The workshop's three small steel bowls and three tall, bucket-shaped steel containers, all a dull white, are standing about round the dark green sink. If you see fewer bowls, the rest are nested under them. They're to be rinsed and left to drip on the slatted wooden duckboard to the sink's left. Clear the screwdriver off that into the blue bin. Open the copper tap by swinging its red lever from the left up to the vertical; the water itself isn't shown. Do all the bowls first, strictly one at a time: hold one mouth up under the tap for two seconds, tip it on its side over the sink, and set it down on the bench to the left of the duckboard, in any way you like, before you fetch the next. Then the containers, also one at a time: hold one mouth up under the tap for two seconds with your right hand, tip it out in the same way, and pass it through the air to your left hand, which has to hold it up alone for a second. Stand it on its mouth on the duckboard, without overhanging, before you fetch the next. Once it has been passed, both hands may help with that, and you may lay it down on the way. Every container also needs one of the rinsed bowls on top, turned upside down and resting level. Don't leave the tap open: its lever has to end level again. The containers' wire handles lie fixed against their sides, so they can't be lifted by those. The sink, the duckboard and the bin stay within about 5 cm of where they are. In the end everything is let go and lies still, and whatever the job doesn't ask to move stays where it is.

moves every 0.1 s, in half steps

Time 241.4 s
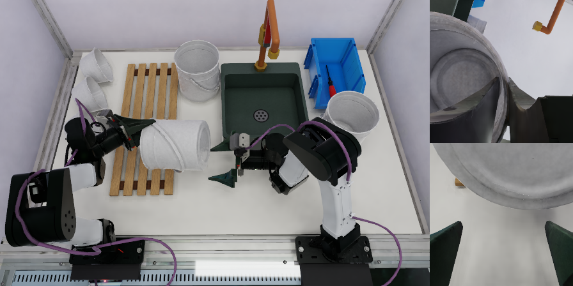C561 R490718354400503506506493600086 L453690374576512564485408536007

R487540515481514491500 L491534486465502481494
R490538516481514491500 L495532485466502483494
R493536514481514491500 L501530482468504484494
R495532513482514491500 L506528480471506485494
R498530514482514491500 L508528479471506485494
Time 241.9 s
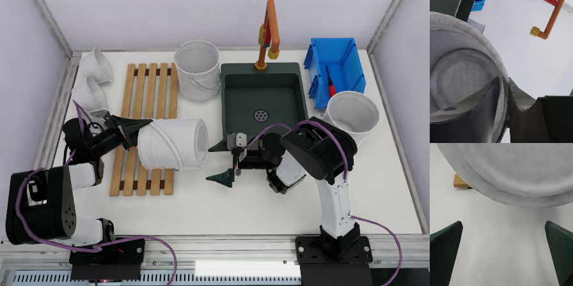C561 R489719354400503506505494600086 L451691375575513565483409538007

R500532513482514491500 L508528479471506485494
R500532513482514491500 L508528479471506485494
R501534511482514491500 L507524481472506487494
R501534511482514491500 L506518489477504489494
R503532507482512491500 L502508495485502491494
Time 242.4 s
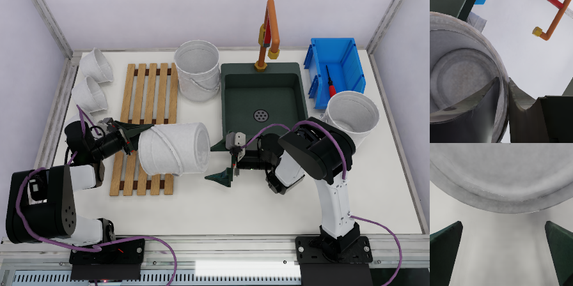C561 R488720355400504509508496600086 L452693373577516562480414546007

R504526505488508492500 L501504497491502495494
R503518503490504493500
R502512499494502496500
R501506497
hold
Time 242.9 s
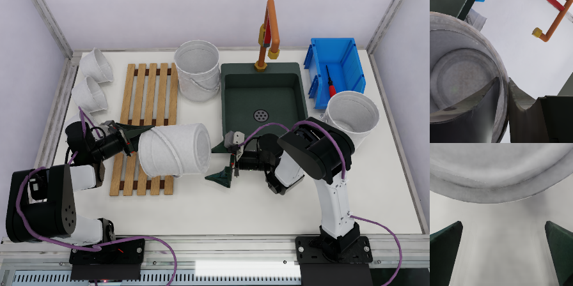C561 R489723356401508513513502599086 L452694372577517561478417551007

hold
R500498496
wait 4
L503516503502498499494
L509534505501496497494
L509534505501494497494
L507534501501494497494
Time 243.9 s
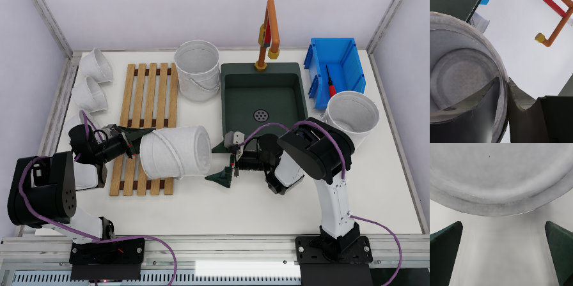C561 R489723356401509513513502599086 L452699373577518561477418553007

L505522502506494499494
L502512504509494500494
R493496499 L497514503506494499494
R488494497 L494510501504494500494
R487494500 L494512501
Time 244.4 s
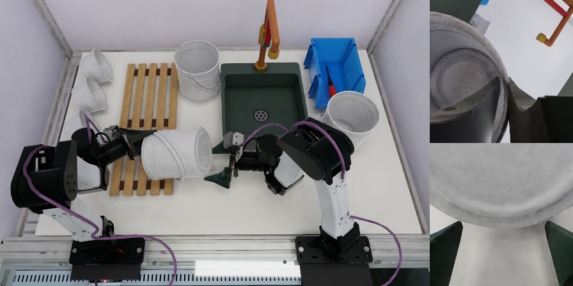C561 R488723355401508512512502599086 L453702373577515561476417551007

R486492502 L493512499
R484490509 L491514500
R481488511 L487514501499494503494
R477484513 L485514500499494503494
R480482514 L487514500
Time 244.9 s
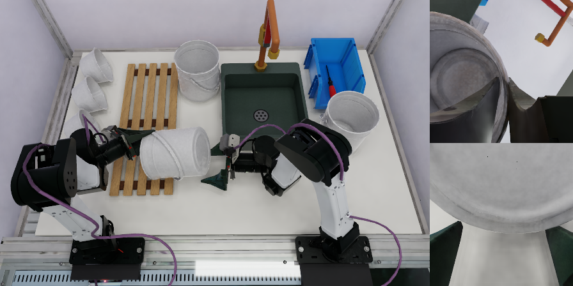C561 R485723353401509510510502599086 L451702373577514562475417550007

R487482515 L493512499
R491482515 L498512496
R491482515 L500510496
R491480515 L500510496
R491478515 L500510496
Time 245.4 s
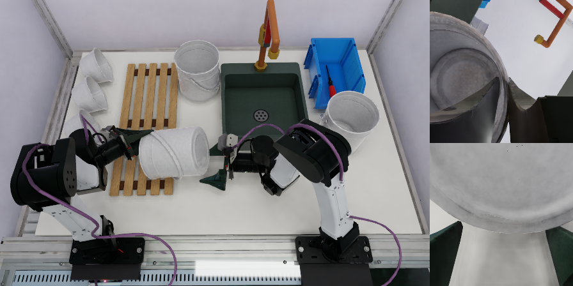C561 R485723354401509511511503599086 L450702373576515563475417549007

R495480513 L500510496
R495482509 L500510496
R496484506 L503510497
R496486506506498504500 L501510497
R497486503506498504500 L501510497
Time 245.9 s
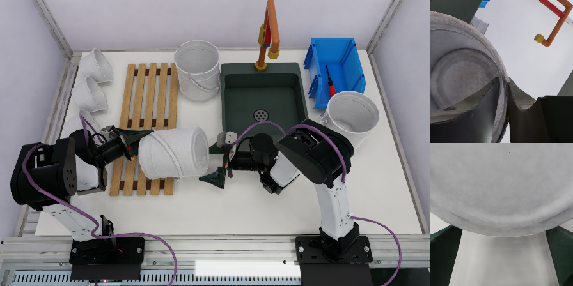C561 R484723355401510513513504599086 L450702373576514563475416549007

R497486503506498504500 L501510497
R497488503506498504500 L502510499
R497488503506498504500 L502510499
R497488503506498504500 L500510500
R497488503506498504500 L500508500
R498488501506498504500 L500508500
R498488501506498504500 L500508500
R498488501506498504500 L500508500
R498488501506498504500 L500508500
R498490501506498504500 L500508500
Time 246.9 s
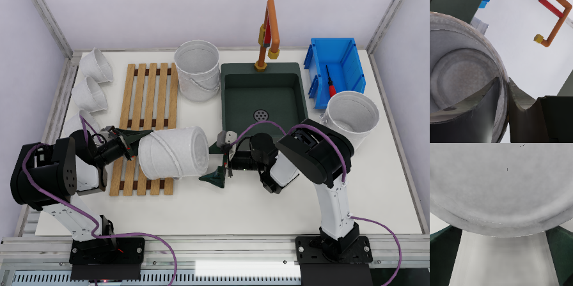C561 R484722355401510512513504599086 L450702373576514563475416549007

R498490501506500504500 L500508500
R498490501 L500508500
R498496496 L500508500
R498498496 L499506498
R498498496 L501506497
R498498496 L501506497
R498498496 L501506497
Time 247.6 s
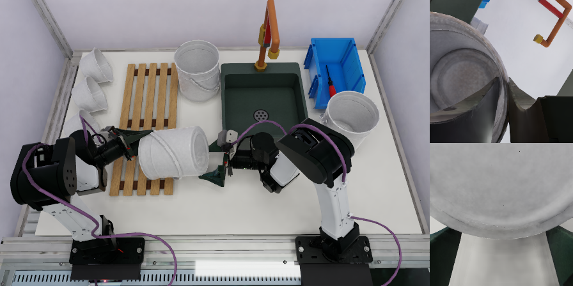C561 R484721356401509513513502599086 L450702373576514563475416549007

R498498496 L501506497
R497500495 L501506497
R497500495 L501506497
R497500495 L501506497
R499500494 L501506497
R499500494 L501506497498500501540
R499500494 L501506497499500503540
